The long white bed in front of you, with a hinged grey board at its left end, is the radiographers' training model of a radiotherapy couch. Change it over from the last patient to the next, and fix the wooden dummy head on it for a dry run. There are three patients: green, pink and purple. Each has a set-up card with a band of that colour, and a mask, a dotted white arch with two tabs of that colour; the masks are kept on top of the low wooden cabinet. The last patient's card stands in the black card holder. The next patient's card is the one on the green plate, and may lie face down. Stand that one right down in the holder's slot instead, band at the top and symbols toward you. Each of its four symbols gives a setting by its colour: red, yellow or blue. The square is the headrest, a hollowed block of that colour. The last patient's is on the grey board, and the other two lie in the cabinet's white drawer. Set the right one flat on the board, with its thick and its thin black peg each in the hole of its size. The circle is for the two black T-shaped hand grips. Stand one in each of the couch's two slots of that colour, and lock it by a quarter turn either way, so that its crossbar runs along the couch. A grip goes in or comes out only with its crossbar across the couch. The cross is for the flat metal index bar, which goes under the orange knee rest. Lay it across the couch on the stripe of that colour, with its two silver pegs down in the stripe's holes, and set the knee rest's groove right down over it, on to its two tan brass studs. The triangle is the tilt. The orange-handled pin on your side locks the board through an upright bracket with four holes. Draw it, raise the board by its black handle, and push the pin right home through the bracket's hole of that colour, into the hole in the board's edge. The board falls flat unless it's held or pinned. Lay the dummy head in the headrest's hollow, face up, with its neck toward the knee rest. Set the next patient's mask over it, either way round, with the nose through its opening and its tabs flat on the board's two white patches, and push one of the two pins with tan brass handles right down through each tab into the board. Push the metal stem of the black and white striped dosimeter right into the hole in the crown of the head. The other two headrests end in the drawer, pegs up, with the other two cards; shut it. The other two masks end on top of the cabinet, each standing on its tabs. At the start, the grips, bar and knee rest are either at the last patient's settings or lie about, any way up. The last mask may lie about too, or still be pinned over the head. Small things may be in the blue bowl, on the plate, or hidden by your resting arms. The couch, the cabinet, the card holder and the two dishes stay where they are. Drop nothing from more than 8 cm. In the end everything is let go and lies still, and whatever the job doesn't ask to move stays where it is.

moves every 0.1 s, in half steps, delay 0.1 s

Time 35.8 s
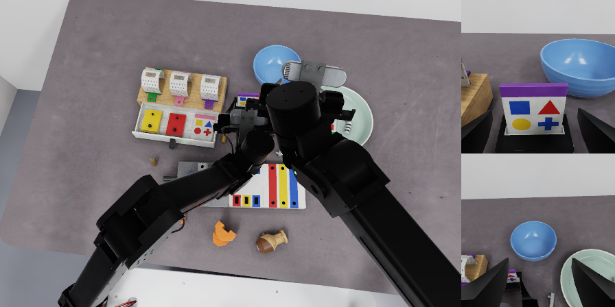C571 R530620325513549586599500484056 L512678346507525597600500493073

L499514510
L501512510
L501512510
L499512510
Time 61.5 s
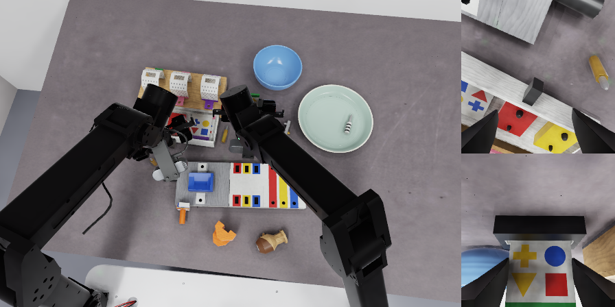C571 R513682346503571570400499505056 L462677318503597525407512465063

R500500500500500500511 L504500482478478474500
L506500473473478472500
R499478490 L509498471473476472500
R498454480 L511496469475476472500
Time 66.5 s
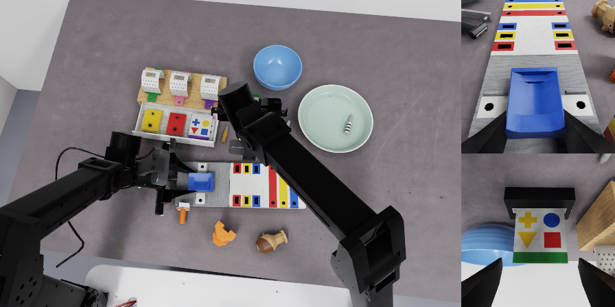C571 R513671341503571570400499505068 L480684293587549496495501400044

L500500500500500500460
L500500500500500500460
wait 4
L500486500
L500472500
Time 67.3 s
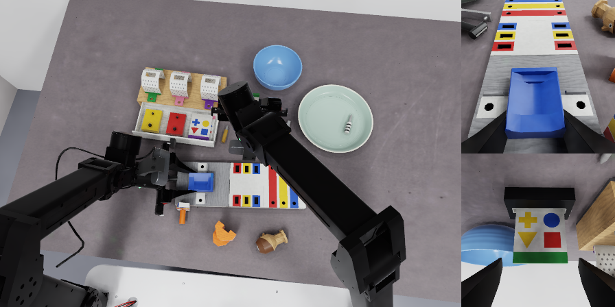C571 R513671341503571570400499505068 L480684293587549496495501400044

L498450498505504514490
L498436496510508527490
L489436491513510537490
L483446485512512541490
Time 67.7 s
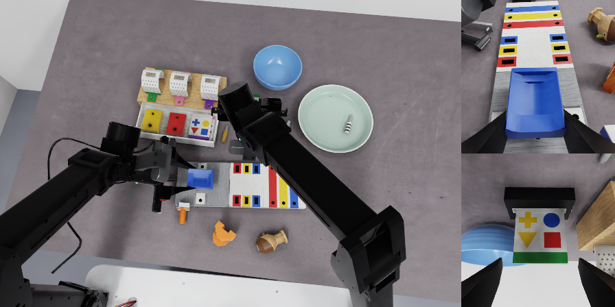C571 R513671341503571570400499505068 L480674293582558496492505400044

L474450480510512541490
L468450479512512541490
L462456477512510541490
L460460475512510541490
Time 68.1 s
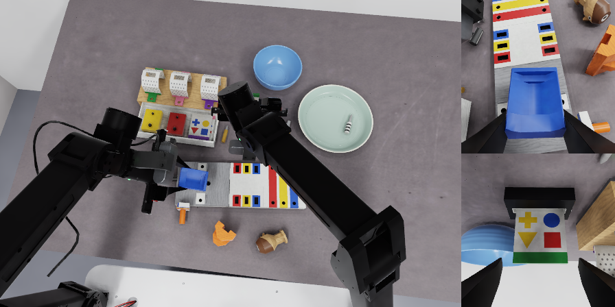C571 R513671341503571570400499505068 L476663290564576496483509402044

L455466472512512541490
L451470468514512541490
L449480468514512541490
L449486470514512541490
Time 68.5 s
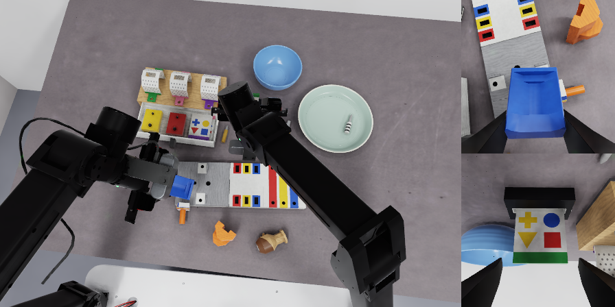C571 R513671341503571570400499505068 L469656285543590498473511404044

L447496471514512541490
L445500471514512541490
L445508473514512541490
L448516475516512541490
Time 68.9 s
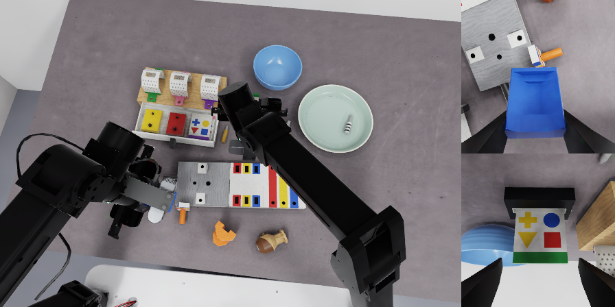C571 R513671341503571570400499505068 L460656279519598504463511408044

L452526476516510541490
L452530478516510541490
L457536486515510539490
L463540491517510539490
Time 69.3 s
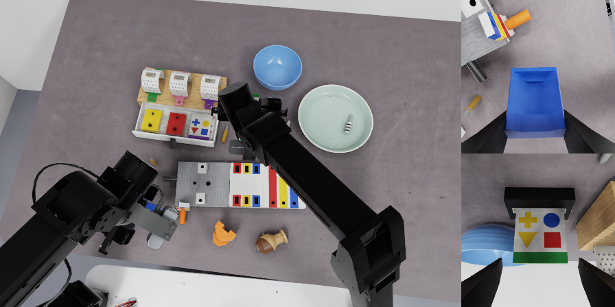C571 R513671341503571570400499505068 L452662273494599511452507412044

L471548494517510539490
L476548498517508537490
L484528503514504525490
L489522507514504519490
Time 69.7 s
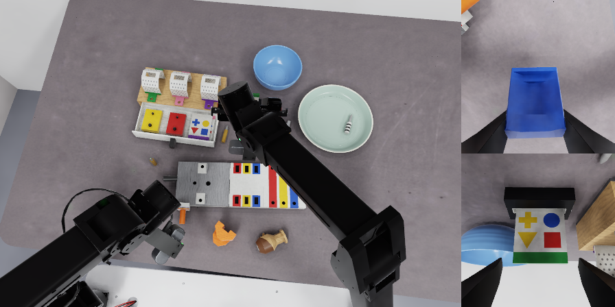C571 R513671341503571570400499505068 L447672271473594519445501417044

L491524507512504519490
L492526505510504521490
L493520507510504517490
L493510507509502511490
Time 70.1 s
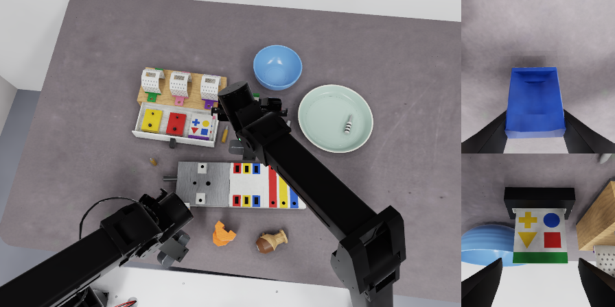C571 R513671341503571570400499505068 L446677271463590524442499418044

L495506507507502507490
L497508506504500504490
L495510507
L495510507
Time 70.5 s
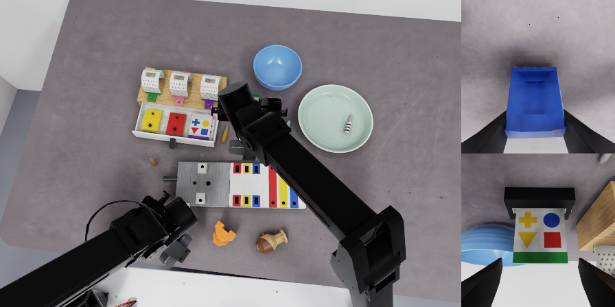C571 R513671341503571570400499505068 L446680271461588526442498419044

L494510505
L494506505
L494504503
L496502502
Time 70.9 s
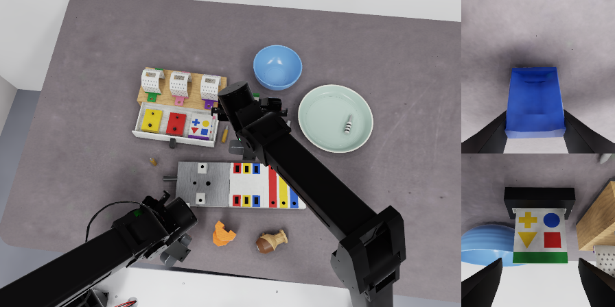C571 R513671341503571570400499505068 L446681271461588527442499419044

L496502502
L496504502
L498502502
L498502502
L496502502
L496504500
R506500495497512510500 L498504502502500502514
R513502493496526520500 L498502502502500502514
R521500488494532525500 L496502500500500502511
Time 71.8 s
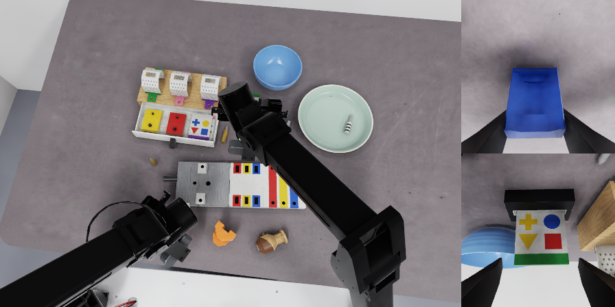C571 R513671341504572569401496510068 L446682271460588527441499419050

R523496486494534527500 L496496500
R525494484494534527500 L504468496
R525496484494534529500 L509438493
R517500486496522518500 L507450493
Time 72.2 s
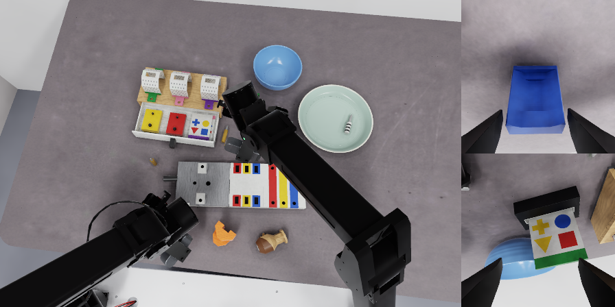C571 R518671338507575565408480533068 L447677271461588528441500419056

R517500486496522520500 L504470496500484496500
R519500482494528525500 L506476499501470492500
R524498480492532529500 L511480513503460488500
R526498480492534529500 L510486521503458490500
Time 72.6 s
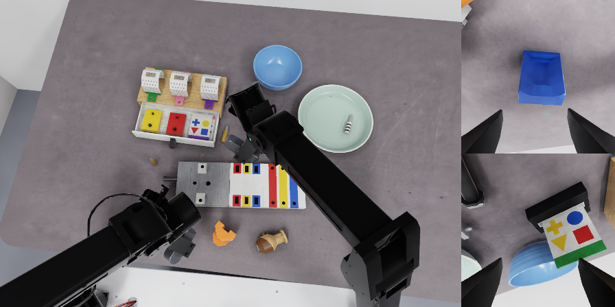C571 R520671335508578563416472546068 L448672272461589524452502413056

R528500479492534529500 L511490531505458490500
R526500478493534531500 L513490535505460490500
R522500480493534531500 L514492541505460488500
R518498480493534531500 L514494543505460488500
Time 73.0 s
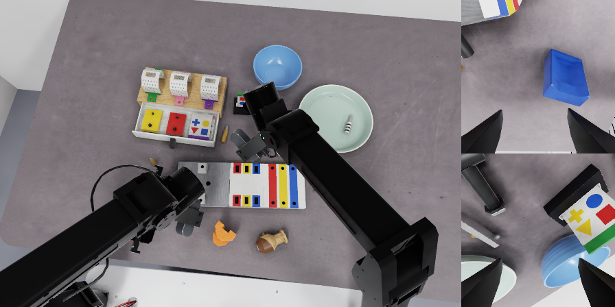C571 R527671332508581557434461565068 L451670278462591517477508403056

R518498480493534531500 L514496545503460490506
R520500480493534531500 L516498545503460490506
R515500485493534531500 L514500547503458488500
R511498487492534529500 L517500551505458488500
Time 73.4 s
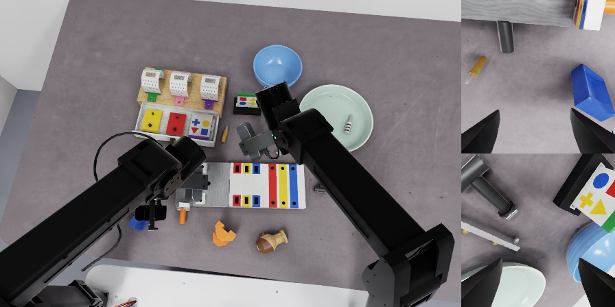C571 R531671329506585552457455578068 L454669287466593510504511401061

R505498492496520520500 L515502551505460490500
R497494494499508512500 L514504547505460490500
R494494499501502506500 L514504547503458490500
R494496501 L516504549503458488500
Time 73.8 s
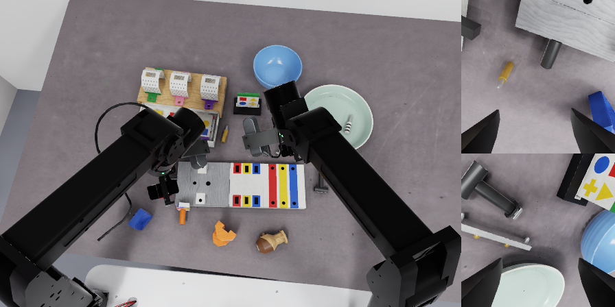C571 R532671328505587550471454584068 L456670298471596504530514406061

R494496501 L514506549503460488500
R494496501 L514506549505460490500
R494496501 L514508549505458490500
R496496500 L514508547503458488500
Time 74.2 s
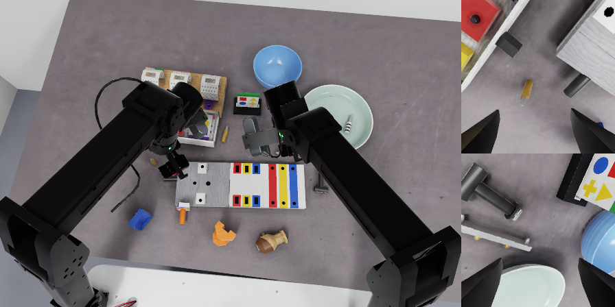C571 R532671327504587549472454584068 L460671309479598501558513419061

R496496502 L512510549503458488500
R498496502 L513512551503458490500
L512514547503460490500
L512514543503460490500
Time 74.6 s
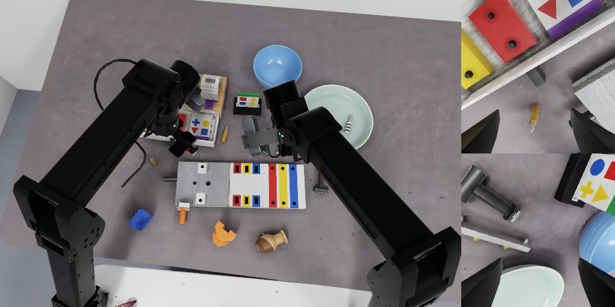C571 R532671328503587550472453584068 L461672317486599498576510435061

L512514543505458490500
L510516543505458490500
L507518539503458490500
L507520536503462490500
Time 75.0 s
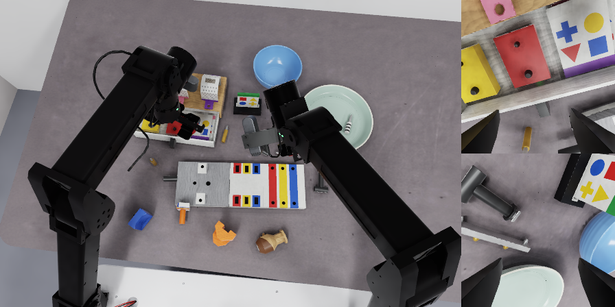C571 R532671328503587550472453584068 L464674325494600499590505457061

L504516524503474494500
L504516520503474494500
L504518518503472492500
L500520518503474494500
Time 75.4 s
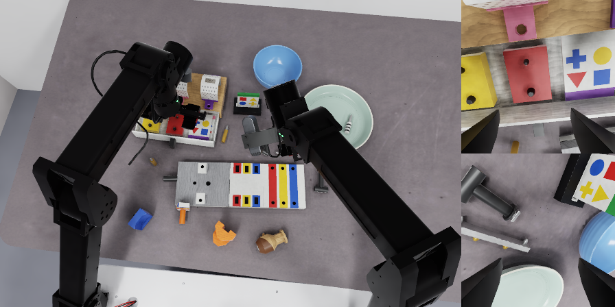C571 R532671328503587550472453584068 L464677329500600500598500478061

L497520514504484498500
L499520510502494500500
L499520506
L497520508
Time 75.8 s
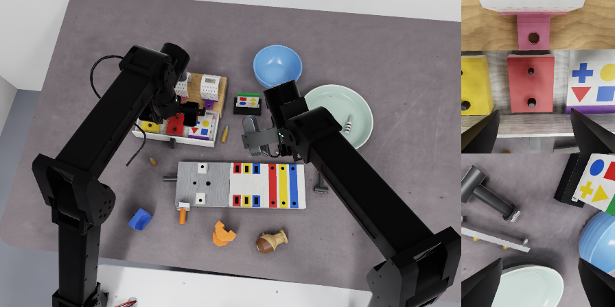C571 R532671328503587550472453584068 L464680330502600500599498485061

L497514508
L499508508
L498508504
L498508504
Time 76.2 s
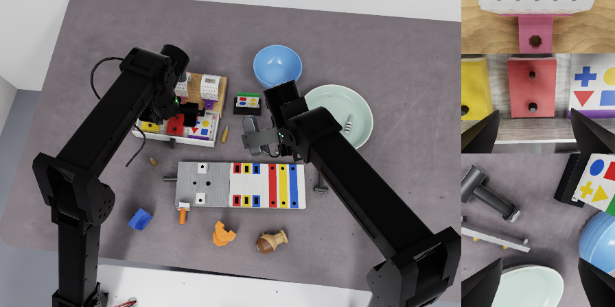C571 R532671328503587550472453584068 L464681330502600500599498485061

L498506504
L499504506
L498504504
L498502504
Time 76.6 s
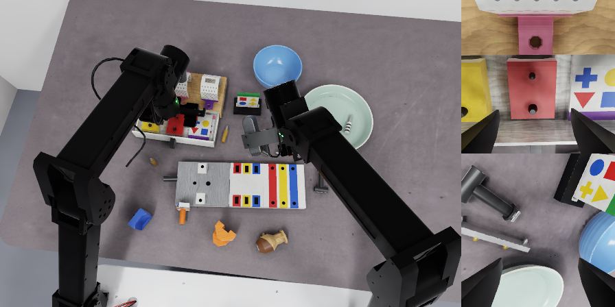C571 R532671328503587550472453584068 L464682330502600500599498485061

hold
hold
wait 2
L498512500
L498520500
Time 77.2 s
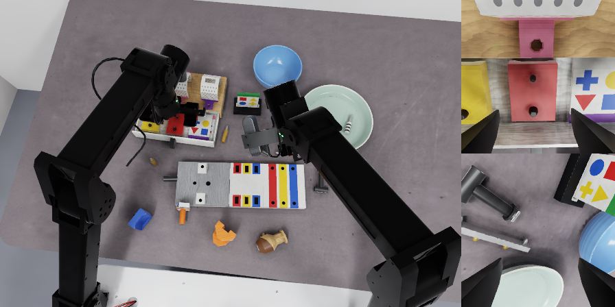C571 R532671328503587550472453584068 L464683331501600501599499485061

L498522500
L500512502
L500512502
L500514500
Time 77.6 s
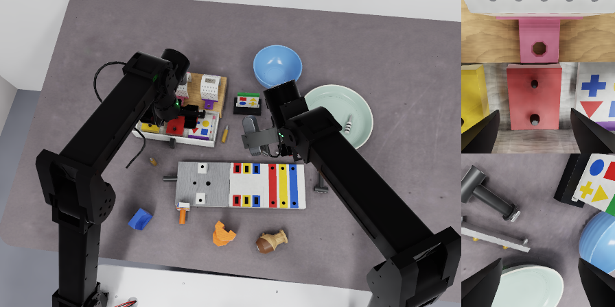C571 R532671328503587550472453584068 L464685331501600501599499485061

L500516500
L500516500
L500514500
L500508500500502500460
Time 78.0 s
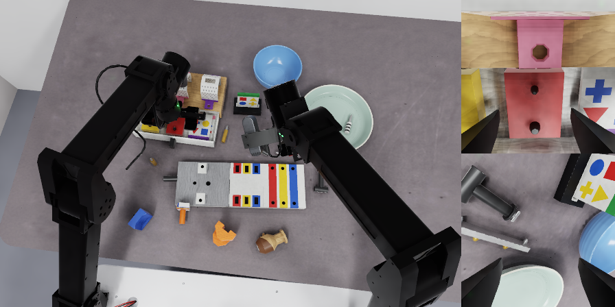C571 R532671328503587550472453584068 L463688331501600501599499485061

L500504500502502500460
L500502500500500500460
L500502500500500500460
L500502500500500500460
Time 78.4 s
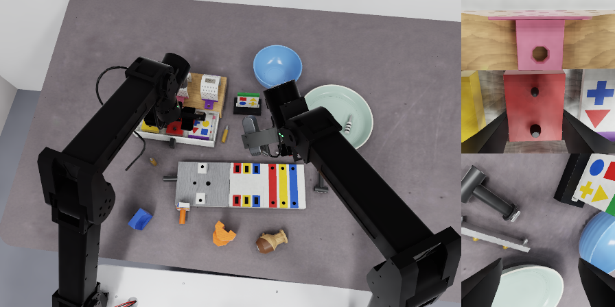C571 R532671328503587550472453584068 L463688331502600501599499485044

L500502500500500500460
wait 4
R498500500495508512500 L500486500
R494500499490518525500 L500472500
R494500497485524531500 L500458498
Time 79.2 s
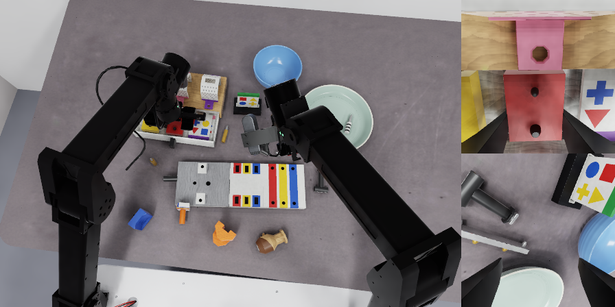C571 R530670328500587549477452585068 L464688331502600501599499485044

R499502494481526530500 L498456496
R499502492481526530500 L502446496509500489490
R497502490481526530500 L504436496522500478490
R497500492479526530500 L516422503529500469490
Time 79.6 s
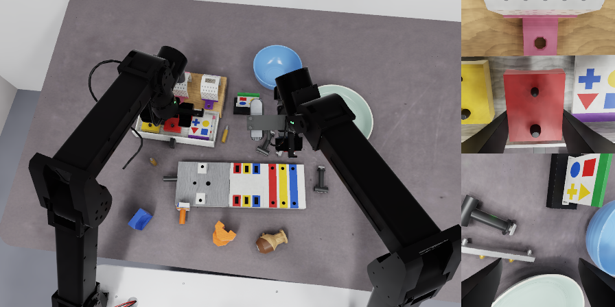C571 R530668328490590542500458591068 L463680330504600504599496485044

R495500492479526530500 L527418508533502467490
R497498490479526530500 L533428505531504467490
R499498490479526530500 L535434505531504467490
R499494490477526530509 L541434504531504465490
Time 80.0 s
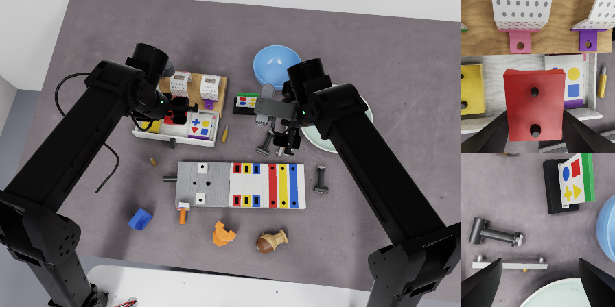C571 R529666327476591533525473593068 L467667330525594525596479481044

R499492492476526528508 L547432504531506465490
R501490492476526528500 L553434505531508465490
R501490490474526528500 L556438503531508465490
R501488490474526526500 L560440501531510465490
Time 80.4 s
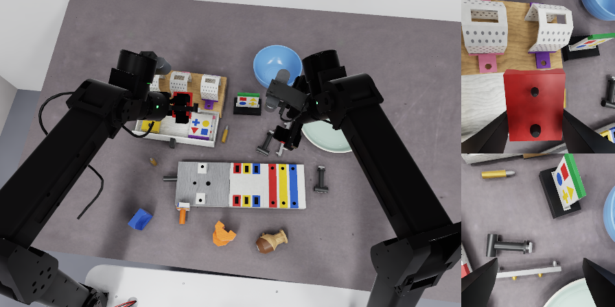C571 R530663327466590527541489590076 L474659330542583538591466474044

R501486490474526526500 L564436500531512465490
R503486492474526526500 L570436502531512463490
R501486492472524527500 L572438500531514463490
R503484494472524527500 L568444498531516465490
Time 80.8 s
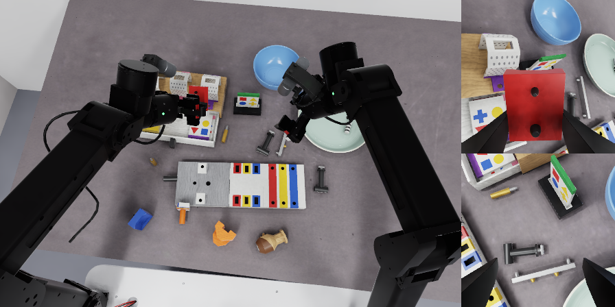C571 R531659327455587521556510582076 L485651330559565547581454462044

R503482492472524527500 L564446498531516465490
R503482492472524527500 L568446498533516465490
R503482494470524527500 L572446496533518467490
R505482493470524525500 L574448493533520467490
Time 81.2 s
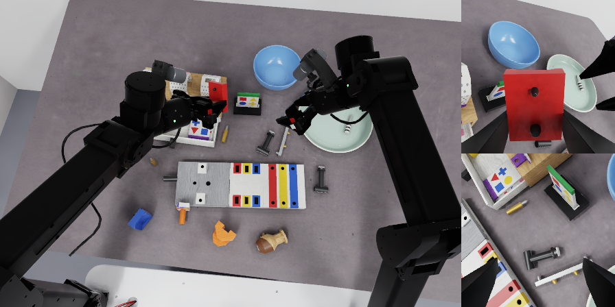C571 R532654327443581516565532569076 L496646330574544551567448447044

R505480493470522525500 L572456494531520467490
R508476495470522525500 L570462492531520469490
R508476495468522527500 L567462490533522469490
R508478495468522525500 L563466490534522471490
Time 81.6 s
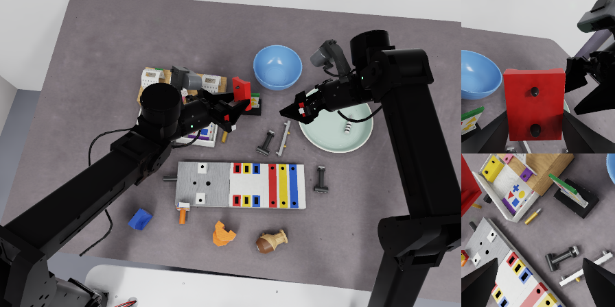C571 R534649327433573512567553552076 L509642329586520547551448431044

R508478497468520525500 L559470489532522471490
R510478497468520525500 L559476489532524473490
R510478497468520527500 L557478487534524473490
R508478499468520527500 L549484488536524475490
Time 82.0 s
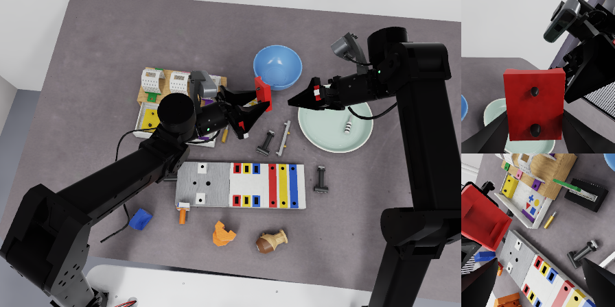C571 R537643328422562510562574528076 L521642329593496536531457415044

R508478499468518525500 L543490486536524475490
R506482499468516525500 L531500487534524477490
R504488500470514523500 L523504486530524479490
R502494502477512516500 L513500487523518486490
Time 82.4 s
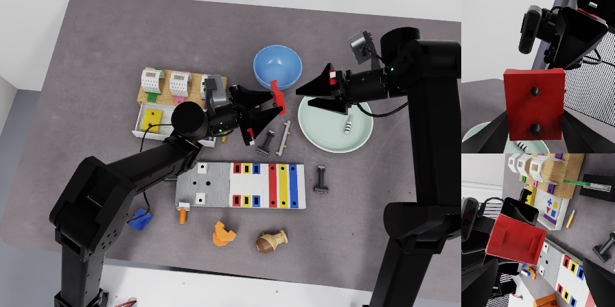C571 R539639328415552509552585509076 L528644328595479522515469406044

R500496502476512518500 L503492492513510493490
R500496504472514523500 L502486496508504495490
R501494506472514527500 L502490498
R503492508472516527500 L502494498
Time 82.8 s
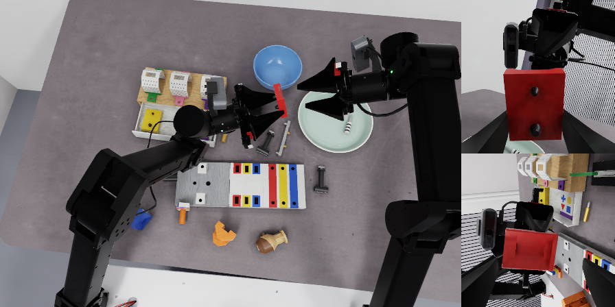C571 R538639329410542508541591490076 L528644327595473515509476403044

R499496506481510518500 L502494498
R490498505495504507500 L502494498
R486502501 L502496498
R482504502
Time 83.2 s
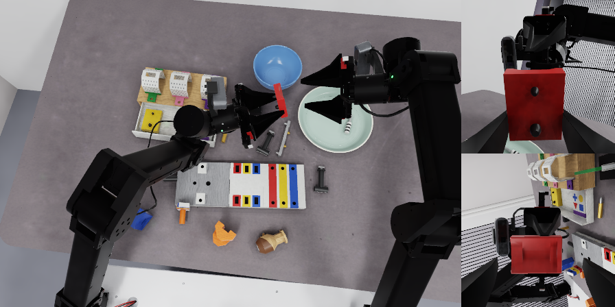C571 R538639330407534511531592478076 L529644327595473515508477403044

R484504501
R492504501
hold
hold
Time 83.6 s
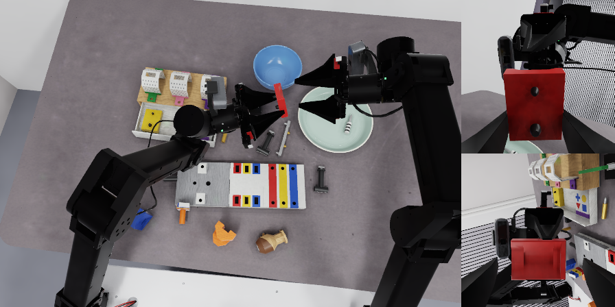C571 R536639330406534510531593478076 L529644327595473514508477403044

hold
hold
hold
hold
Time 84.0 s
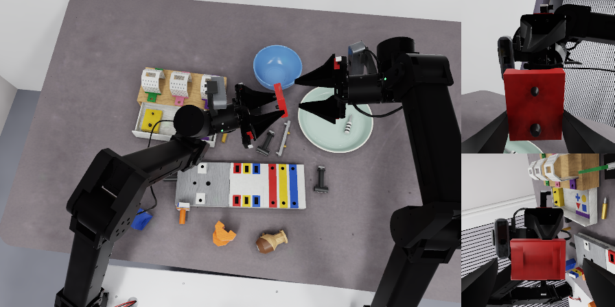C571 R536639330406534510531593478076 L529644327595473514508477403044

hold
R488504499500500500500
R474506500500502502500
R468506503
R472504506
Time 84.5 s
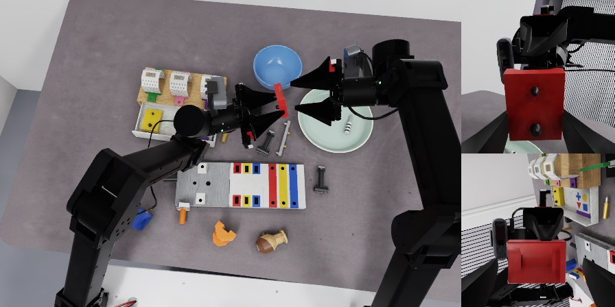C571 R532640329406533511530593478076 L529644326595473514508477403044

R480506506
R488506505
R490504505
R488504503
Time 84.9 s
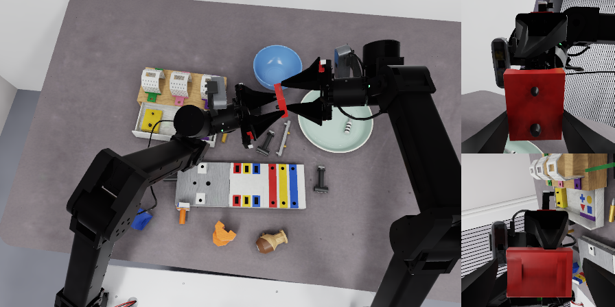C571 R529641330406533511530593478076 L529644326595473514508477403044

R484506503
R484504503
R486504503
R494502503500500500460
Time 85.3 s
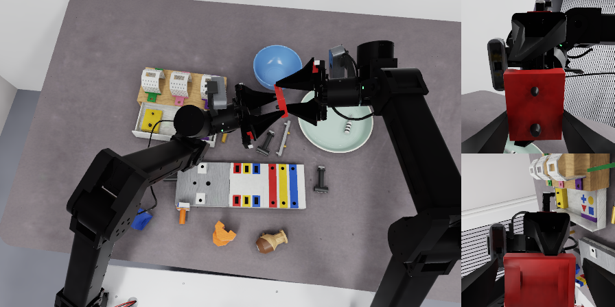C571 R527642330406533511530593478076 L529644326595473514508477403044

R498502502500500500460
R500502502500500500460
R500502502498500500460
R500502502500500500460
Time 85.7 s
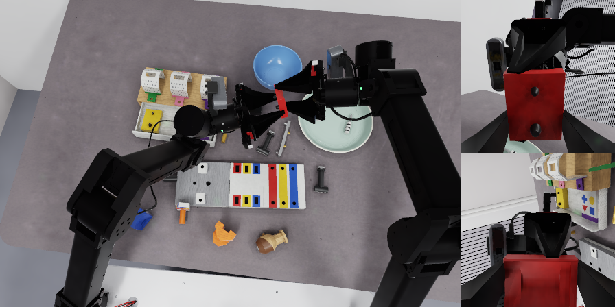C571 R526642330406533511530593478060 L529644326595473514508477403044

R500502502500500500460
hold
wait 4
L500500500500500500514
L500498500500500500514
